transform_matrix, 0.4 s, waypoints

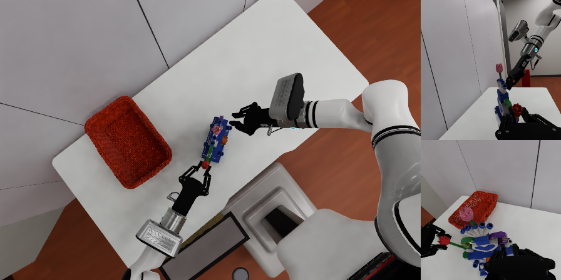R 428 -45 244, 51 51 -70, 54 -82 -20, 18. L 376 108 247, 38 -92 -11, -92 -38 -9, 19. Camera 381 80 825, 8 -6 -100, -61 -79 0
right matrix: 0.671 0.539 0.509 0.428 0.273 -0.818 0.506 -0.045 0.690 -0.200 -0.696 0.244; gripper: 0.018
left matrix: -0.045 -0.922 0.384 0.376 -0.136 -0.375 -0.917 0.108 0.990 -0.093 -0.109 0.247; gripper: 0.019

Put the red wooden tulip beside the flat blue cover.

right matrix: 0.671 0.539 0.510 0.428 0.273 -0.818 0.506 -0.045 0.690 -0.200 -0.696 0.244; gripper: 0.017
left matrix: -0.048 -0.923 0.381 0.379 -0.137 -0.372 -0.918 0.102 0.989 -0.097 -0.108 0.236; gripper: 0.008
